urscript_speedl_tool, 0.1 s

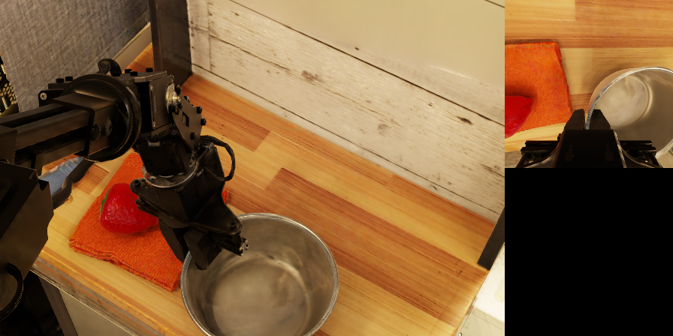R -41 556 317, 17 98 -10, 82 -19 -53, 4. Camera 607, 0 82 58, 100 0 0

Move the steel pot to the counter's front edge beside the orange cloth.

speedl(in_tool([0.004, -0.005, 0.026, 0.00, 0.00, 0.00]), a=5)
rq_move(255)
